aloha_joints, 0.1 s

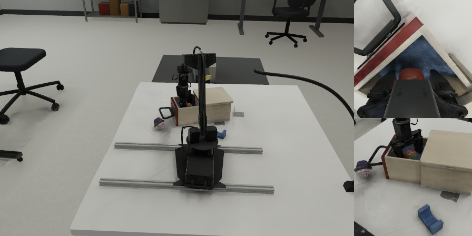R joints 19 17 17 -10 60 -45, 310 77 70, -1 -15 -99, 93 -37 5, 51. Camera -868 -6 725, 85 9 -52, 11 -99 0
[0.323, 0.290, 0.289, -0.178, 1.054, -0.779, 0.98]

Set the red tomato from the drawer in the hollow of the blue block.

[0.310, 0.305, 0.298, -0.180, 1.034, -0.772, 1.00]
